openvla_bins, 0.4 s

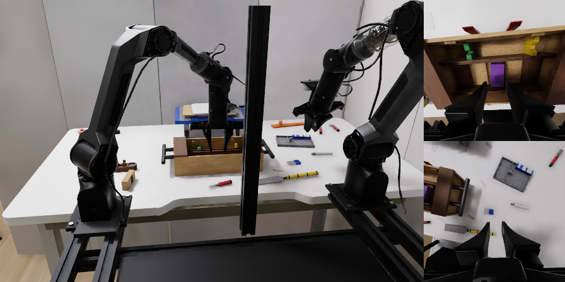R 298 -42 949, -12 74 66, 93 -15 34, 22. L 18 19 969, -1 92 39, 100 -1 5, 37. Camera 475, 0 -92 -40

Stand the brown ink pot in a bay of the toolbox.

128 128 128 128 128 128 57 128 128 128 128 128 128 93
